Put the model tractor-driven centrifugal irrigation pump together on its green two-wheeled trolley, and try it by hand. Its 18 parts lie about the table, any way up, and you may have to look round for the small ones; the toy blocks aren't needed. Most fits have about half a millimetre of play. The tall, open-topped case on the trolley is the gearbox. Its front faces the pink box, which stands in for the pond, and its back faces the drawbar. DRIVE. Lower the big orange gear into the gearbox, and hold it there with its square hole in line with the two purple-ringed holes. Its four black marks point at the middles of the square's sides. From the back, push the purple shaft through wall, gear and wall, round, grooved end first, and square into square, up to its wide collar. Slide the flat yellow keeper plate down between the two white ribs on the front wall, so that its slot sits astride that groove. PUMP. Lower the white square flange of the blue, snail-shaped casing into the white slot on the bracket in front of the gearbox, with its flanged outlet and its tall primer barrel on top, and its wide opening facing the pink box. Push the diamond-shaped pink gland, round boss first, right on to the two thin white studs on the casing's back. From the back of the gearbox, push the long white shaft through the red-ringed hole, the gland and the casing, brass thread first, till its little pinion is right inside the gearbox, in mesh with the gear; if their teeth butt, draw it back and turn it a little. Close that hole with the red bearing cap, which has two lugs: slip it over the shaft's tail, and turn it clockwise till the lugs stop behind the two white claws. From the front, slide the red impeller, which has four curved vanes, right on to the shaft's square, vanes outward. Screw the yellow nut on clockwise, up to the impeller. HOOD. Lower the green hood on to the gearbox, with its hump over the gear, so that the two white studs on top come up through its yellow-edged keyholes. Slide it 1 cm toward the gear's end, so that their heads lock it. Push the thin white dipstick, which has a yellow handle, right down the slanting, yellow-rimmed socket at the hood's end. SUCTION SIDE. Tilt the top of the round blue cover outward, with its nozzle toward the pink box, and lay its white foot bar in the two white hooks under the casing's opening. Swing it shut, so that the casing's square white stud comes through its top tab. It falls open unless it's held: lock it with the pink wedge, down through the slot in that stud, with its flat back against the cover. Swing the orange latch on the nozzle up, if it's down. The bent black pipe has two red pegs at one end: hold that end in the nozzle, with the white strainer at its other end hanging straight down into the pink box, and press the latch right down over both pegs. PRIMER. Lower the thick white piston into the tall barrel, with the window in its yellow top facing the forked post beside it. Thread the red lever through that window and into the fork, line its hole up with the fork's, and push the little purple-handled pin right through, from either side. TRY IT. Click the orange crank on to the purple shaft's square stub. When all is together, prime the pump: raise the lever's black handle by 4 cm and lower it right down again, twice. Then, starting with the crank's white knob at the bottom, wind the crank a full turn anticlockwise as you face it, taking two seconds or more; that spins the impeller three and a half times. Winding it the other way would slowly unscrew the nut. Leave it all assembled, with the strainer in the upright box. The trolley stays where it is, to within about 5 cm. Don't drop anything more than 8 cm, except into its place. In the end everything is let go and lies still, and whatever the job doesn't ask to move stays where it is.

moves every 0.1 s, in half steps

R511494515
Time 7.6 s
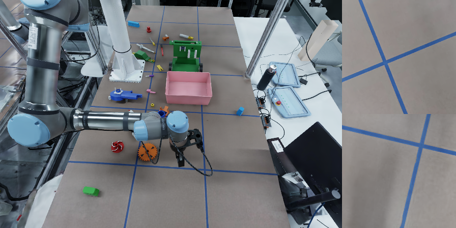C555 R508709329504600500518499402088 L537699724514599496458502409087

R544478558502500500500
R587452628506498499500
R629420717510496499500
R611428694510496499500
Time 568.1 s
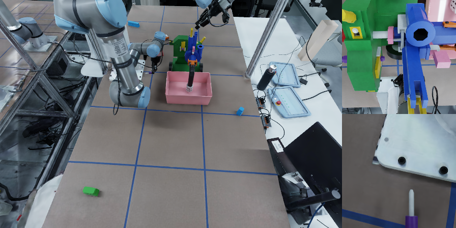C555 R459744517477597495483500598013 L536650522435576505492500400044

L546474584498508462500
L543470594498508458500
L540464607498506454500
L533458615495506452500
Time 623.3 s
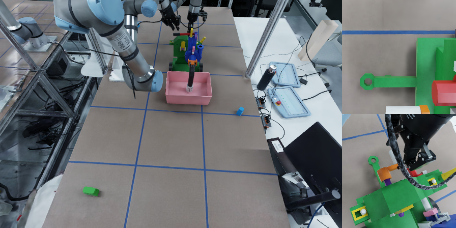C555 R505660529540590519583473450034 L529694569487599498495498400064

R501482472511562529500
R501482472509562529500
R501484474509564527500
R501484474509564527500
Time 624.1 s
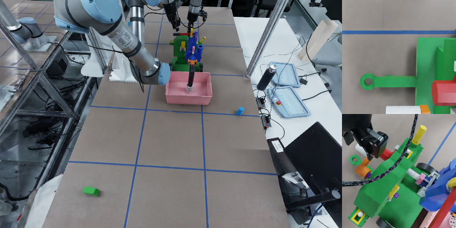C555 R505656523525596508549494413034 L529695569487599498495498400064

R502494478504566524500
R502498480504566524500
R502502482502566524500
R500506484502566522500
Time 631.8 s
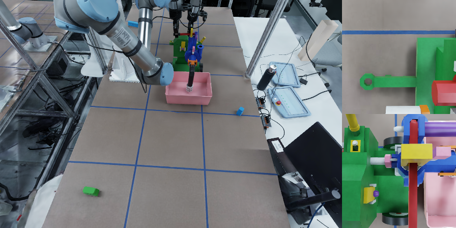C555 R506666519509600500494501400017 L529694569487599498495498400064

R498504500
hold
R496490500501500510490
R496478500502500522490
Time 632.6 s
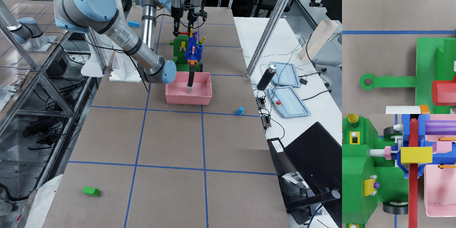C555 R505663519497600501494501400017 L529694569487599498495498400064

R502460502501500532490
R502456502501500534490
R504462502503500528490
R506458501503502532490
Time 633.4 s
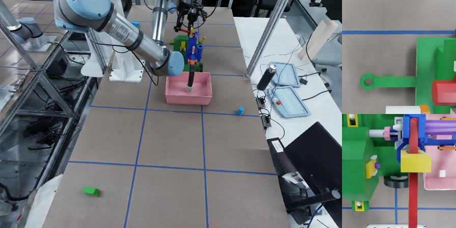C555 R505656519473596502494501400017 L529694569487599498495498400064

R504486502
R504490502
R504492502
R504492502
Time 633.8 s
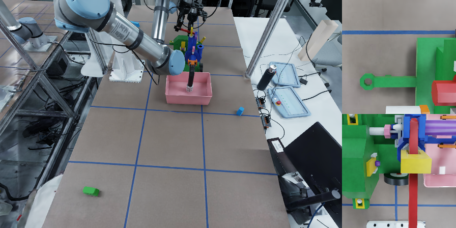C555 R505655519471596502494501400017 L529694569487599498495498400064

R502494502
R502496500
hold
hold
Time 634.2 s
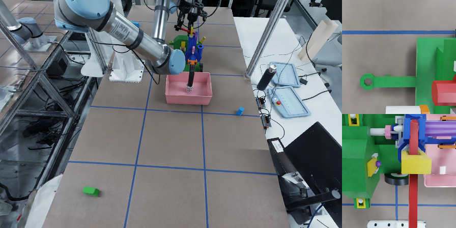C555 R506654519471596502494501400017 L529694569487599498495498400064

hold
R498512500499500490490
R496520500498500482490
R496526500500500478490
R494532501498500476490
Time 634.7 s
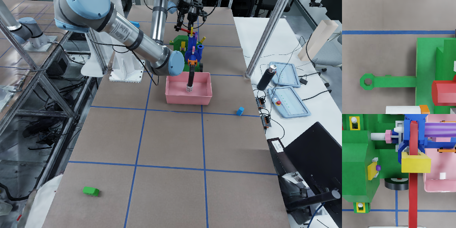C555 R506655519477597502494501400017 L529694569487599498495498400064

R494534501500500476490
R494532501498500476490
R496530500498500478490
R496528500498500480490
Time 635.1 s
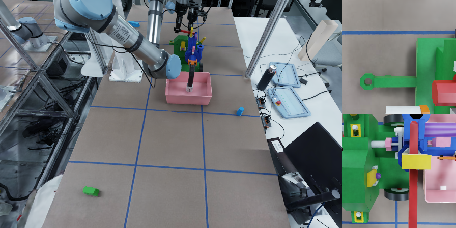C555 R505658519487599502494501400017 L529694569487599498495498400064

R496528500498500482490
R498526500498500482490
R498524500498500484490
R498522500499500486490
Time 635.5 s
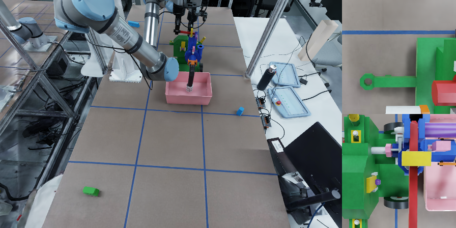C555 R505661519494600501494501400017 L529694569487599498495498400064

R498520500499500488490
R496518498499500490490
R496516498499500490490
R498516498499500492490
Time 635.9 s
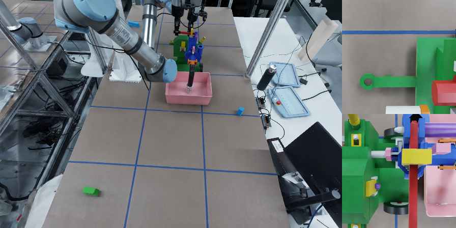C555 R506662519499600501494501400017 L529694569487599498495498400064

R498516498499500492490
R498516500499500492490
R498514500499500492490
R498514500499500492490
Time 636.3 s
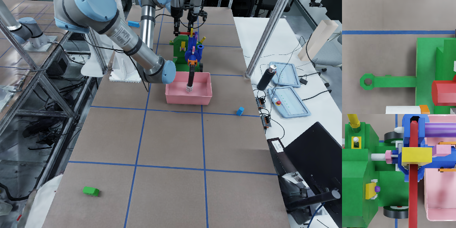C555 R506663519503600501494501400017 L529694569487599498495498400064

R498514498499500494490
R498514498499500494490
R498514498499500494490
R498514498499500494490
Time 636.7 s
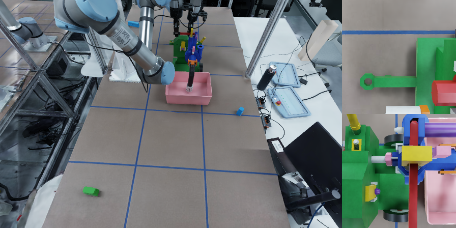C555 R506664519506600501494501400017 L529694569487599498495498400064

R498514498499500492490
R498514500499500492490
R498512500
R498510500
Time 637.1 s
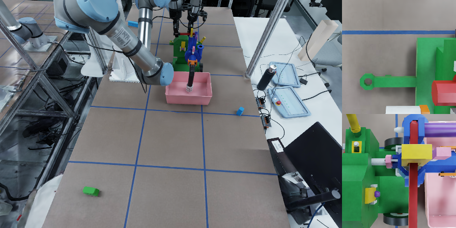C555 R506665519509600501494502400017 L529694569487599498495498400064

R498508498
R496506498
R496506498
R496504498
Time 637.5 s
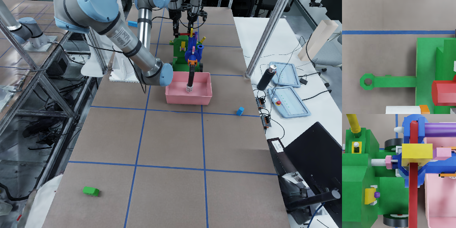C555 R506666519510599501494502400017 L529694569487599498495498400064

R498504498
hold
hold
hold
hold
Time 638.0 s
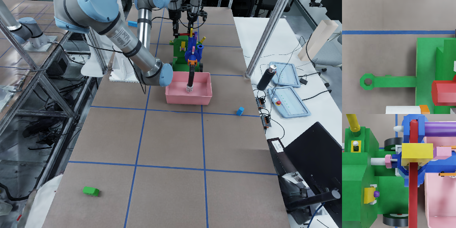C555 R506666519510599501494501400017 L529694569487599498495498400064

R500500500498500502528
R500500500498500502528
R500500500498500502528
R502498500500500500528
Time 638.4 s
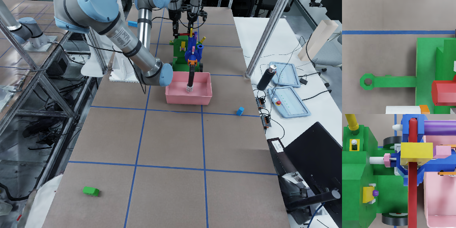C555 R505667519509600500494501400029 L529694569487599498495498400064

R502496502500500500524
R502496502502500500509
R502496502
R502496502
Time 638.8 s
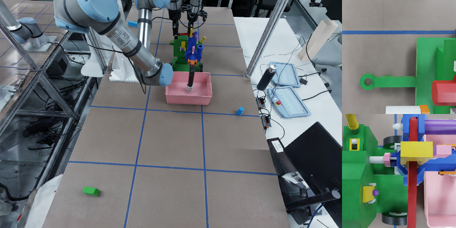C555 R505667519509600500494501400045 L529694569487599498495498400064

R504496502
R502496500
R502498500
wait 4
R498488500
R496476500
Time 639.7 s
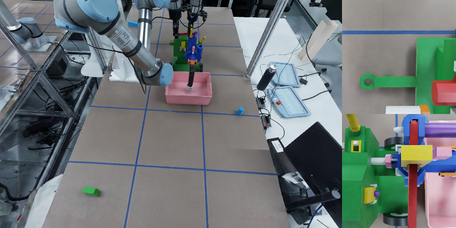C555 R506666519509600501494502400045 L529694569487599498495498400064

R496466500
R496458498
R496454498
R496454498
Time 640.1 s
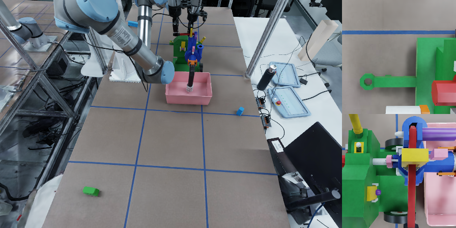C555 R505661519509600501494502400045 L529694569487599498495498400064

R496466498
R498478500
R498488500
R500494500
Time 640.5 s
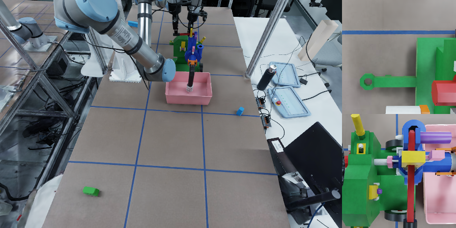C555 R505658519509600501494502400045 L529694569487599498495498400064

hold
hold
hold
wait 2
L502500502496516496471
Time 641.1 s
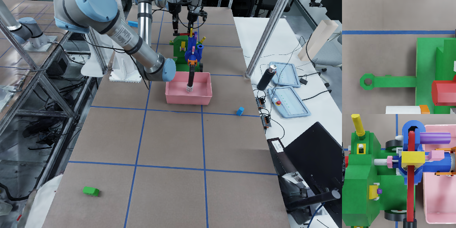C555 R505657519509600501494501400045 L529694569487599498495498400064

L502500502491530491471
L502498504487544485471
L503498508482552484490
L503498510480558482478
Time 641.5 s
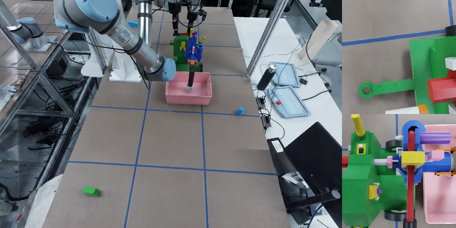C555 R505657519509600501494501400045 L529694570491599495480493402038

L501498510480560480492
L503498512480560480500
L503496512480560480500
L503496514478560480500
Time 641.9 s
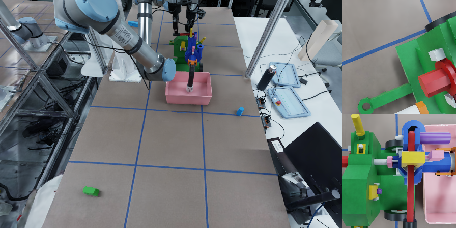C555 R505657519509600501494501400045 L530694571497599488455488411035

L505494514478560480500
L503494514478562480500
L503494514478562480500
L503494514480562480500
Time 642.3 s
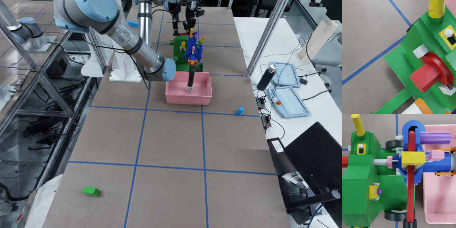C555 R505657519509600501494501400045 L530693572501598479433485427035

L503494514480560480500
L503496514480560480500
L503496514478560480500
L503498512478560480500
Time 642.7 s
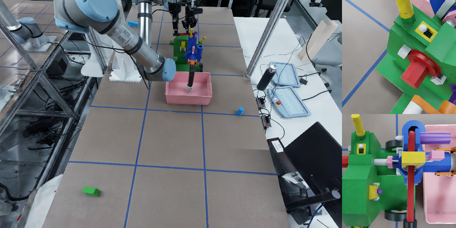C555 R505657519509600501494501400045 L531692573503596471418486445035

L503502512478560480500
L503504510480562480500
L503506510480562478500
L503510506480562478500
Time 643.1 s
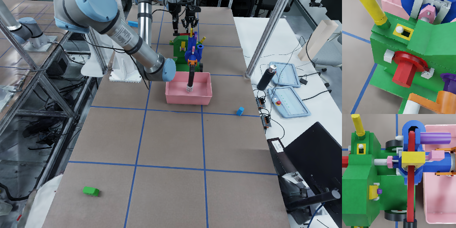C555 R505657519509600501494501400045 L531692574502592461405490472035

L502514502478560480500
L502520498482552482500
L499524494485544485500
L499524494489534489500
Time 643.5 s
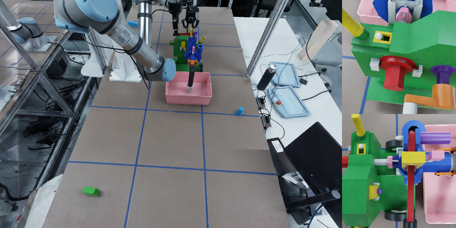C555 R505657519509600501494501400045 L531694574499589454400496494035

L499524492491528491500
L497522492493522493500
L497520492496516496500
L497520490496510498500
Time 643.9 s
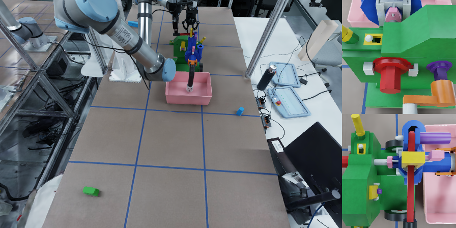C555 R505657519509600501494501400045 L532697573498587451400500504035

L497518490
L497516490
L497516490
L497514490
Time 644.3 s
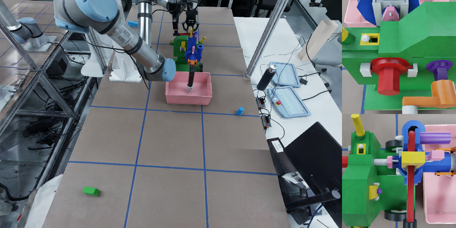C555 R505657519509600501494501400045 L532699572497587450400500506035

L497512492
L497510492
L497510492
L497510494
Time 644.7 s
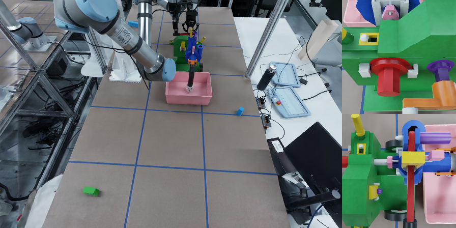C555 R505657519509600501494501400045 L532700572497587450400500506035

L497510494
L497510494
L497510494
L497510494
